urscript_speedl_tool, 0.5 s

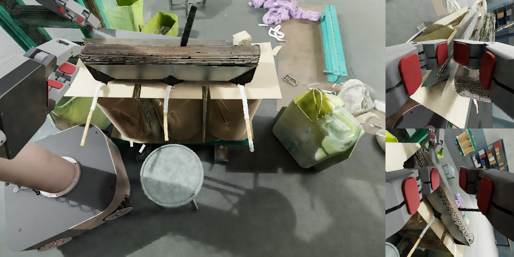R -303 347 371, 1 35 94, 49 -82 30, 40. L -406 548 747, 82 51 -25, 35 -80 -49, 10. Camera 1174, -3 89 45, 100 3 0

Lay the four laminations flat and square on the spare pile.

speedl(in_tool([0.000, 0.000, 0.000, 0.00, 0.00, 0.00]), a=5) # right
rq_move(157) # right
speedl(in_tool([-0.031, 0.006, 0.004, 0.02, 0.19, 0.26]), a=5) # left
rq_move(231) # left
